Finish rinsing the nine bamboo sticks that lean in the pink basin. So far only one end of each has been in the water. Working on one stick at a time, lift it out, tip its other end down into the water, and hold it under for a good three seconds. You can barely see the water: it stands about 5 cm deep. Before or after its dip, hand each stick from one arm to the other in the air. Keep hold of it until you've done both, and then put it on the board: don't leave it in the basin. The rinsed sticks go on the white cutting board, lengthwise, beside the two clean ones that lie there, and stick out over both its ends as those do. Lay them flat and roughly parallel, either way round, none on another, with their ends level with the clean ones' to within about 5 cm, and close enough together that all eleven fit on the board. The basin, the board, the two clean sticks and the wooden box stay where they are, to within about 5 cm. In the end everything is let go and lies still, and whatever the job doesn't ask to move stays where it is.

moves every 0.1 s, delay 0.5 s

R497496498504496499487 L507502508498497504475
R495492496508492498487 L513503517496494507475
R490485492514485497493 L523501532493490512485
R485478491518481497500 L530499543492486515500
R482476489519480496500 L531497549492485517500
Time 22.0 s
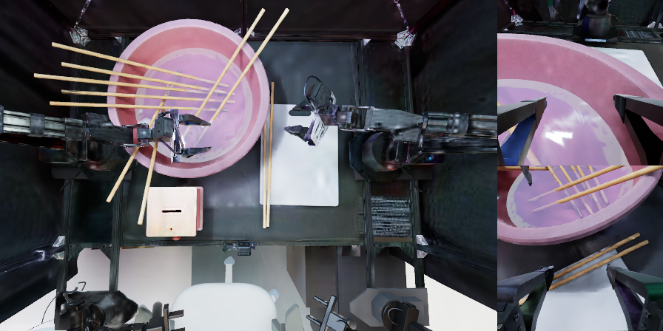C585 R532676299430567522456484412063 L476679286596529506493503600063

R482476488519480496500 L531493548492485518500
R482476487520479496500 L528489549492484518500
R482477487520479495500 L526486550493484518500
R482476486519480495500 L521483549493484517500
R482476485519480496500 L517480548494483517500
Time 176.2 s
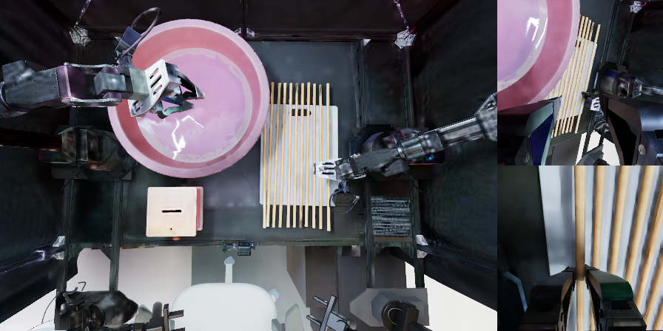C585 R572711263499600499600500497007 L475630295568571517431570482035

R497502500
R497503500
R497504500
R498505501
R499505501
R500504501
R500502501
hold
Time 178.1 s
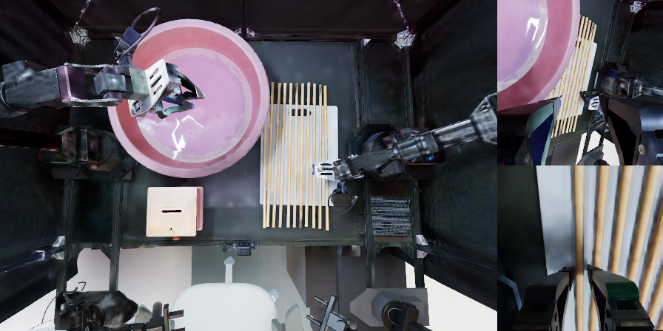C585 R572713263500600499600500498014 L475630295568571517431570482035

R496430499
R496435500
R497444500
R497465499
R497482499
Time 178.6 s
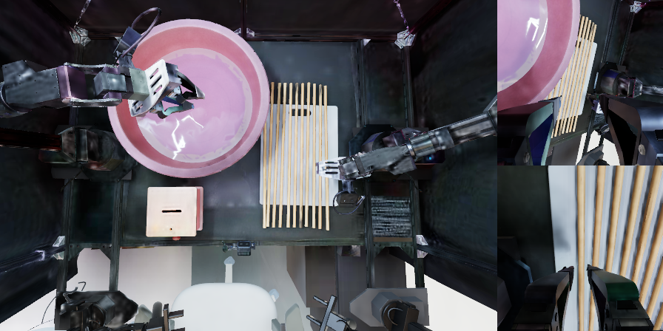C585 R572699263500600500600500498014 L475630295568571517431570482035

R496492499
R496495499
R496495499
R496495499
R497496499
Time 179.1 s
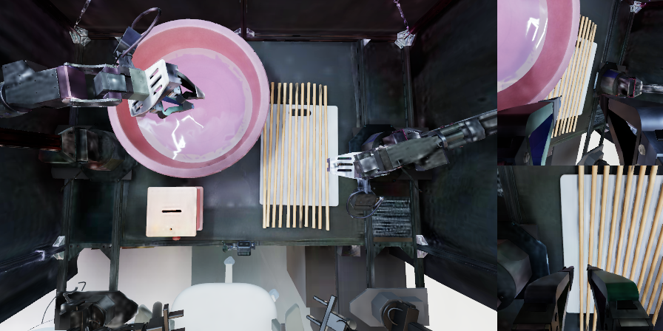C585 R572680263501600500600499498014 L475630295568571517431570482035

R498498500
hold
hold
hold
hold
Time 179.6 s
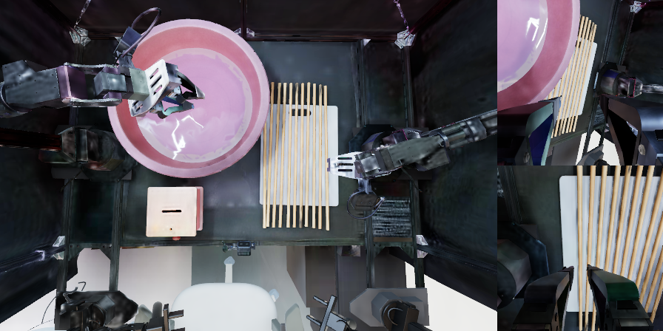C585 R571679263500600500600500498014 L475630295568571517431570482035

hold
hold
hold
hold
hold
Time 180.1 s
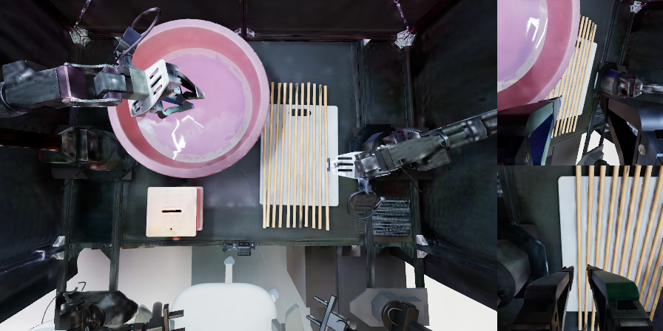C585 R571679263500600499600500498014 L475630295568571517431570482035

hold
hold
hold
hold
hold
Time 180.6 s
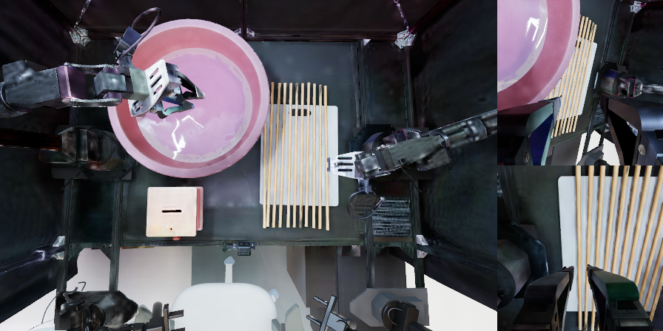C585 R571679263500600499600500497014 L475630295568571517431570482035

done
